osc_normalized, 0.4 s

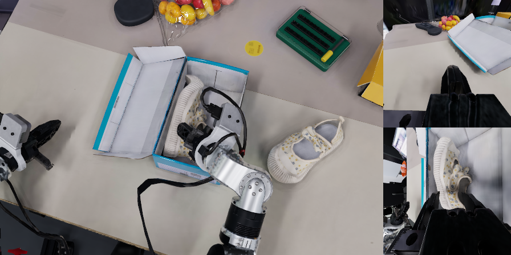R 377 90 76, 45 58 -68, 11 -80 -59, 46. L 287 355 68, 91 -24 -34, -25 -97 1, 0. Camera 84 -36 883, 35 15 -93, 40 -92 0

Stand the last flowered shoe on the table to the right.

[0.009, 0.036, -0.069, 0.142, 0.026, -0.001, -0.08, 0.000, 0.000, 0.000, 0.000, 0.000, 0.000, 1.00]
